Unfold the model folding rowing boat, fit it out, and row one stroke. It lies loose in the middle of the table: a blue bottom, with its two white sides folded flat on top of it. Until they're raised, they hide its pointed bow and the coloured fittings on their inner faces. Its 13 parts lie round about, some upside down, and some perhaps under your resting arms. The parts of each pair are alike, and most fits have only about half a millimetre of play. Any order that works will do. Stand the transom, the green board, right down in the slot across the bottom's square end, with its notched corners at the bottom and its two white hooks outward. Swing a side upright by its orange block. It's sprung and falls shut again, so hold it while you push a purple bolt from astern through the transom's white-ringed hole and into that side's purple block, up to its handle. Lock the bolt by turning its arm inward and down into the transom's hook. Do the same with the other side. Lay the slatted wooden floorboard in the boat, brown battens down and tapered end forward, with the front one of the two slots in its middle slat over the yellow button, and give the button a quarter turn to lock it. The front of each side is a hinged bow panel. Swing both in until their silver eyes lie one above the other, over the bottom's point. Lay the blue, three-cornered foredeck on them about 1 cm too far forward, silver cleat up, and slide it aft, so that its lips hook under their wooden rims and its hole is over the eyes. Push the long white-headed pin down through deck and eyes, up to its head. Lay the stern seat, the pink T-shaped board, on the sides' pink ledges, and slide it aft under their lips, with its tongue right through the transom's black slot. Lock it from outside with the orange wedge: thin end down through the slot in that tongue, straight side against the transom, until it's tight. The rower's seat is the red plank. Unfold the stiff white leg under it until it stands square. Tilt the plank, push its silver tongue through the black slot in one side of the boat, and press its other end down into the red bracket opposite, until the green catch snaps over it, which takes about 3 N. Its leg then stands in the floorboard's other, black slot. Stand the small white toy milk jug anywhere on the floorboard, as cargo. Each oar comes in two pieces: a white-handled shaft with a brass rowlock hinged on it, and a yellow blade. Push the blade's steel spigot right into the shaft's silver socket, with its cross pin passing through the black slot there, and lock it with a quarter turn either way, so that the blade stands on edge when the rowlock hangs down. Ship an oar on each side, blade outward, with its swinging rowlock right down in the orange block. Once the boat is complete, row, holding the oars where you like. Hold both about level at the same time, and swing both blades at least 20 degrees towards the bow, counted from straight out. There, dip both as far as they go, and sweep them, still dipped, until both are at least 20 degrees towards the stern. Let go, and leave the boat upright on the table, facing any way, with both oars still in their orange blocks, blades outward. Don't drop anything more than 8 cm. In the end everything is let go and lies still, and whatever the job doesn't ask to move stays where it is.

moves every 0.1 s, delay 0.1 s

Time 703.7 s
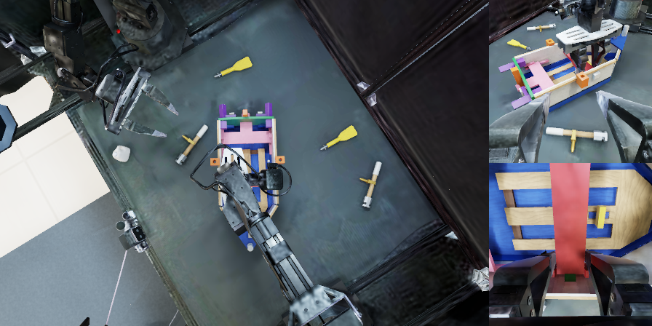C585 R493705255498600500497500600035 L459672287583534455452502412049

R499503500499500498520 L478500492514515508500
R497502501 L477500491514515508500
R497501502 L477501491513515509500
R498502501 L477501491513515509500
R498501501 L478503491514514509500
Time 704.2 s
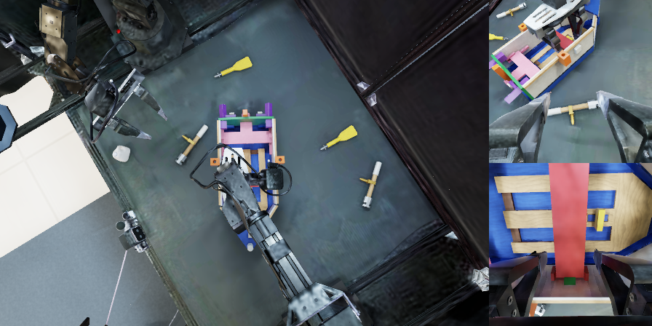C585 R493705255500600499498501600055 L449673284565556448430518431049

R497501500 L478503491514514509500
R498488499 L480504491513513509500
R498474499 L480505491513513510500
R499471500 L480506491513513510500
R499471500 L479508491513513509500
